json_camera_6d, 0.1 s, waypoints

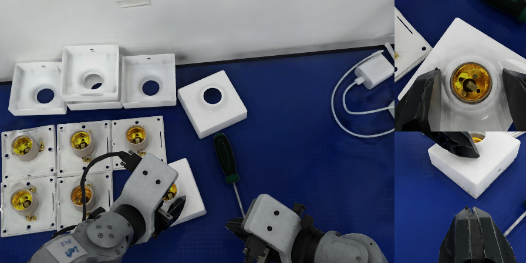R 50 128 659, -74 -12 66, 45 -83 34, 0. L -43 84 701, 42 -29 86, 82 53 -22, 44. Camera 727, 0 -38 -92
{"right": {"position": [0.050, 0.128, 0.659], "rotation": [-0.504, -0.549, -0.666, 0.446, -0.826, 0.344], "gripper": 0.000}, "left": {"position": [-0.043, 0.084, 0.701], "rotation": [0.395, -0.794, -0.462, 0.817, 0.534, -0.218], "gripper": 0.044}}

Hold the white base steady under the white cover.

{"right": {"position": [0.050, 0.128, 0.659], "rotation": [-0.505, -0.550, -0.665, 0.446, -0.826, 0.345], "gripper": 0.000}, "left": {"position": [-0.041, 0.089, 0.712], "rotation": [0.449, -0.819, -0.358, 0.816, 0.539, -0.210], "gripper": 0.000}}
